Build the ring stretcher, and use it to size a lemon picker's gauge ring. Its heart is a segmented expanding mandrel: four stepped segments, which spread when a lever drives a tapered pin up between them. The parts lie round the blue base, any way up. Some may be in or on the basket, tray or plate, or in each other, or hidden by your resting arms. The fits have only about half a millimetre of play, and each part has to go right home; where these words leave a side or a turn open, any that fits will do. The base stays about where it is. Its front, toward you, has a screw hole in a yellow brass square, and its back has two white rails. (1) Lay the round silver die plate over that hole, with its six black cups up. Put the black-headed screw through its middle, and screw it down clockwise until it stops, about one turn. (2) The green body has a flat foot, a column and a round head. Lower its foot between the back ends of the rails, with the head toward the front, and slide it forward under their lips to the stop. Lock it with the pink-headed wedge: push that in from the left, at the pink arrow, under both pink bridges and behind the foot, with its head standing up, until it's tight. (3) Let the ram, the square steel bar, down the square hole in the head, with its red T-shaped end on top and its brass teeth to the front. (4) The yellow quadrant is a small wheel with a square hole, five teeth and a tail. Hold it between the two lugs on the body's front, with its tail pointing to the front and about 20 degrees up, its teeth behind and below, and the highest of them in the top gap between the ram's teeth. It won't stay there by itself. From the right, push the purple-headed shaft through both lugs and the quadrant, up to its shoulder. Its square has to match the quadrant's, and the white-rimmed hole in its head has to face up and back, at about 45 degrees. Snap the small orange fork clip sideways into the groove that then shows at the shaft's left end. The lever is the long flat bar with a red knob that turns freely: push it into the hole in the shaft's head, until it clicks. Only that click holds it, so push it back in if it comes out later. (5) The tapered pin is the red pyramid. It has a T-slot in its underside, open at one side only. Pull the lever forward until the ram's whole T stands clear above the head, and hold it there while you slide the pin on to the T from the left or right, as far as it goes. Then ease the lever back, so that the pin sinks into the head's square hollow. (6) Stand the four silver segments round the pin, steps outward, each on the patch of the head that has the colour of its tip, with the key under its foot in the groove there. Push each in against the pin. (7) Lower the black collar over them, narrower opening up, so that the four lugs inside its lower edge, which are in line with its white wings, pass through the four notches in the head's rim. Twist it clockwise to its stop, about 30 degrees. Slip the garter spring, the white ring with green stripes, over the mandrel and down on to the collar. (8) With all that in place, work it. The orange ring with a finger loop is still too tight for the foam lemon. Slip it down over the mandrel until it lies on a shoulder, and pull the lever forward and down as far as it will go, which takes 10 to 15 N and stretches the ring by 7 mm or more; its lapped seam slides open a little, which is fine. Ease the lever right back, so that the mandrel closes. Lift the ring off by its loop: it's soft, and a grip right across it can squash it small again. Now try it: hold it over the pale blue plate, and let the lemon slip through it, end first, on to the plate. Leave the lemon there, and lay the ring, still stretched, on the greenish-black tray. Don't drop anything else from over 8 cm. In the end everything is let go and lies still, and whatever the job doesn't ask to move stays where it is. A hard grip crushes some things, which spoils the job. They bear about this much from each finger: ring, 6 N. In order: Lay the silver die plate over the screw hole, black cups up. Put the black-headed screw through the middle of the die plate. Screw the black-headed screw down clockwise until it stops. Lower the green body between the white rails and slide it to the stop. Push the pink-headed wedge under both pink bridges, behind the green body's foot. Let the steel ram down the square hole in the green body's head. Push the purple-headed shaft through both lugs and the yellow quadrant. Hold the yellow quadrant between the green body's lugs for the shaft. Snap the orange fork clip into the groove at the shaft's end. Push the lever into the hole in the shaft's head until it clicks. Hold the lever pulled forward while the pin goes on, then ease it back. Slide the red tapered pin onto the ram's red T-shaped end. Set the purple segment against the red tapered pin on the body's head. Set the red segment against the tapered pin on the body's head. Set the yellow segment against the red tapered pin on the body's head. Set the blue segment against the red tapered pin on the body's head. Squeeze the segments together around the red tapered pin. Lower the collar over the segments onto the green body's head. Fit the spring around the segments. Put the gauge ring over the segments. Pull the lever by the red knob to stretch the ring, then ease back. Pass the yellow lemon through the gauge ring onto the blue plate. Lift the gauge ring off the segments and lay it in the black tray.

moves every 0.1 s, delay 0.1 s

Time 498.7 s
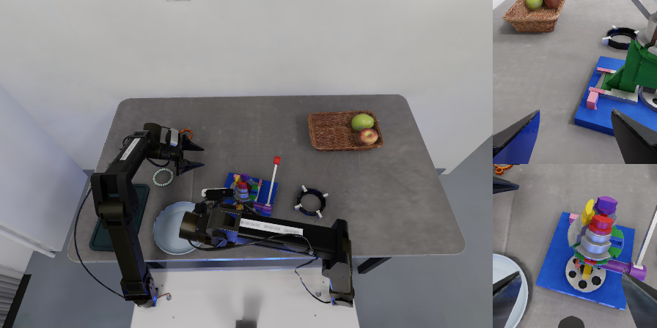C558 R482687335501569572600499499084 L454710392591541511512501401058

L470512524501490497500
L468513523501490497500
L468512522501490497500
L467512520500490497500
L467512520500490498500
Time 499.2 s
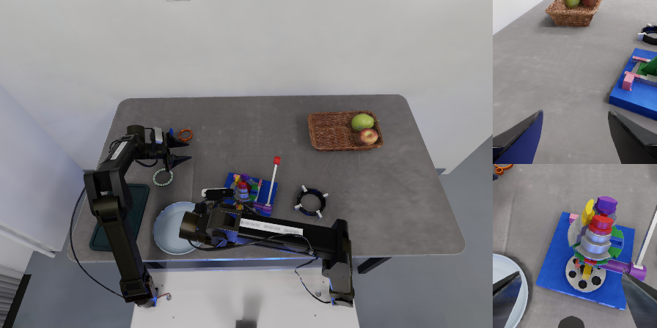C558 R482687335501569572600499499084 L439714402589536526528502404054

L467513520501491498500
L468513520501492498500
L470512524501493497500
L472513527501493498500
L475513527501493498500
